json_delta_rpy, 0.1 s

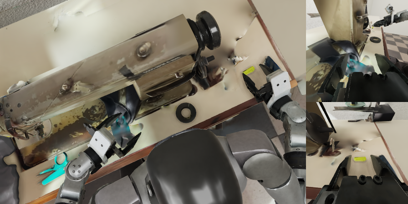R 172 -292 27, 91 12 -39, 12 -99 -1, 48. L 160 70 31, 37 -89 -26, -92 -39 3, 67. Camera 30 52 912, 18 -7 -98, -36 -93 0

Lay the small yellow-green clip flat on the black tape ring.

{"right": {"grip": 0.60}, "left": {"position": {"x": 0.0, "y": -0.2, "z": 0.5}, "rotation": {"roll": -0.3, "pitch": 0.0, "yaw": 0.0}}}
